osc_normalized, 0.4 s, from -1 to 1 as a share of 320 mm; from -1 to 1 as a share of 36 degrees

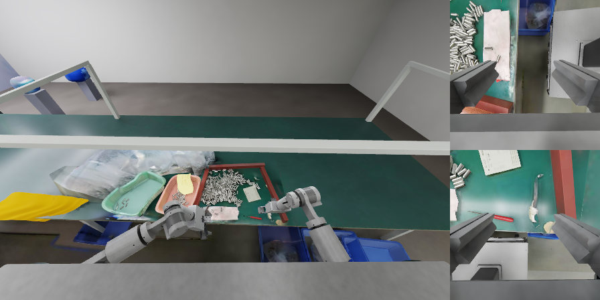R 483 -250 104, 30 0 -96, 0 -100 0, 74. L 410 83 118, 17 -31 -93, -99 -3 -17, 74. Base. Camera 103 -1 966, 72 0 -70, 0 -100 -1

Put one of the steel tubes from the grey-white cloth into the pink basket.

[0.000, 0.000, 0.000, 0.000, 0.000, 0.000, -1.00, 0.000, 0.000, 0.000, 0.000, 0.000, 0.000, -1.00, 0.059, -0.017, -0.005]
